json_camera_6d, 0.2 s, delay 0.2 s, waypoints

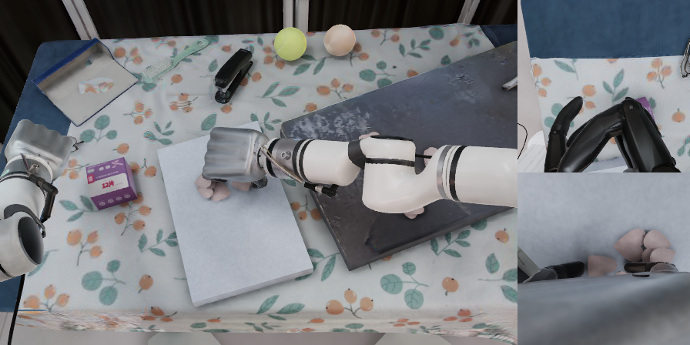R -32 14 812, 6 50 86, -97 -17 17, 44, tips -14 92 126, -24 130 141, -27 82 85, -45 82 84, -55 84 61. L -338 19 756, -4 61 79, 7 -79 61, 53, tips 32 86 125, 48 131 135, 39 81 78, 58 80 75, 65 81 52. Camera 740, -7 -50 -86
{"right": {"position": [-0.032, 0.014, 0.812], "rotation": [-0.232, 0.847, -0.479, -0.971, -0.170, 0.169], "gripper": 0.044, "thumb": [-0.014, 0.092, 0.126], "index": [-0.024, 0.130, 0.141], "middle": [-0.027, 0.082, 0.085], "ring": [-0.045, 0.082, 0.084], "little": [-0.055, 0.084, 0.061]}, "left": {"position": [-0.338, 0.019, 0.756], "rotation": [-0.997, -0.082, 0.009, 0.070, -0.788, 0.612], "gripper": 0.053, "thumb": [0.032, 0.086, 0.125], "index": [0.048, 0.131, 0.135], "middle": [0.039, 0.081, 0.078], "ring": [0.058, 0.080, 0.075], "little": [0.065, 0.081, 0.052]}}

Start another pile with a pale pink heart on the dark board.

{"right": {"position": [-0.032, 0.014, 0.812], "rotation": [-0.230, 0.849, -0.476, -0.971, -0.166, 0.172], "gripper": 0.044, "thumb": [-0.014, 0.093, 0.126], "index": [-0.024, 0.129, 0.141], "middle": [-0.027, 0.082, 0.085], "ring": [-0.045, 0.082, 0.084], "little": [-0.055, 0.084, 0.062]}, "left": {"position": [-0.339, 0.020, 0.757], "rotation": [-0.996, -0.083, 0.017, 0.076, -0.786, 0.613], "gripper": 0.055, "thumb": [0.031, 0.087, 0.124], "index": [0.048, 0.130, 0.135], "middle": [0.039, 0.081, 0.078], "ring": [0.058, 0.080, 0.075], "little": [0.065, 0.081, 0.053]}}
